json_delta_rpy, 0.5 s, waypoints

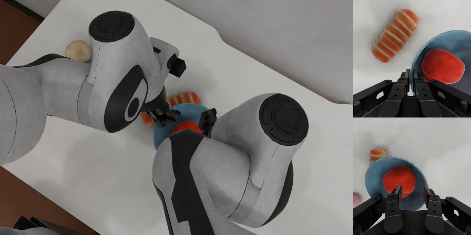R 379 46 183, 0 26 -97, -57 -79 -21, 37. L 391 173 135, 0 -22 -98, 0 -98 22, 5. Camera 162 -17 1010, 27 17 -95, 54 -84 0

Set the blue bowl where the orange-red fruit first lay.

{"right": {"position": {"x": -7.3, "y": -17.9, "z": -29.7}, "rotation": {"roll": -4.2, "pitch": -7.0, "yaw": 18.5}, "grip": 0.36}, "left": {"position": {"x": 0.1, "y": 0.0, "z": -0.1}, "rotation": {"roll": 0.0, "pitch": 0.0, "yaw": 0.1}, "grip": 0.00}}
